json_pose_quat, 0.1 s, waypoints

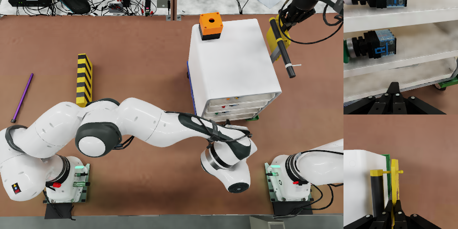R 493 -420 416, 1 -1 -100, 9 -100 1, 7. L 202 -235 136, 83 -13 -55, -15 -99 0, 0. Camera -98 20 1039, 36 0 -93, -1 -100 -1
{"right": {"position": [0.493, -0.420, 0.416], "rotation": [0.004, 0.999, 0.047, 0.006], "gripper": 0.007}, "left": {"position": [0.202, -0.235, 0.136], "rotation": [0.038, 0.877, -0.067, 0.474], "gripper": 0.000}}

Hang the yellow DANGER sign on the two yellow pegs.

{"right": {"position": [0.495, -0.420, 0.416], "rotation": [0.001, 0.999, 0.046, -0.001], "gripper": 0.000}, "left": {"position": [0.203, -0.235, 0.136], "rotation": [0.037, 0.877, -0.069, 0.475]}}
